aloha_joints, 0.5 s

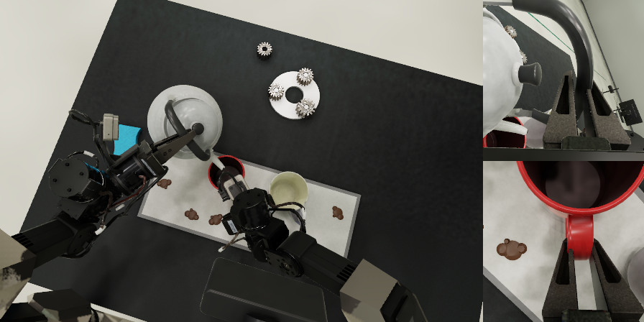R joints 58 112 -89 11 -29 -8, 337 57 74, 39 41 -82, 71 -70 0, 16. L joints -16 72 -35 -61 -20 -51, 408 183 271, 83 -56 -5, -27 -47 84, 11. Camera 285 39 810, 19 6 -98, 29 -96 0
[-0.279, 1.252, -0.609, -1.064, -0.343, -0.891, 0.11, 1.018, 1.960, -1.551, 0.187, -0.506, -0.134, 0.16]

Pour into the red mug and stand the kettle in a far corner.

[-0.299, 1.239, -0.607, -1.074, -0.333, -0.856, 0.00, 1.018, 1.960, -1.551, 0.187, -0.506, -0.134, 0.00]
